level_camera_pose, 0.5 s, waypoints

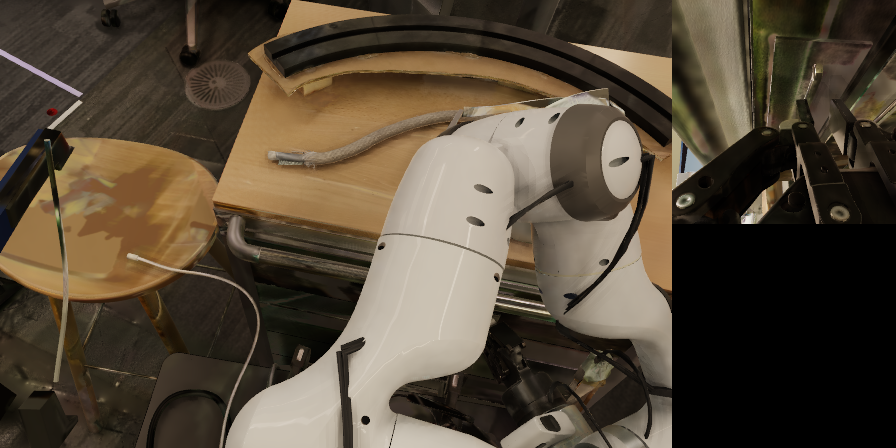R 214 900 388, -41 4 91, 7 100 -1, 19. Camera 794, 0 85 52, 100 0 0
R554725347459504591507600499019

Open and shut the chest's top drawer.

R555724351461504592506600499019
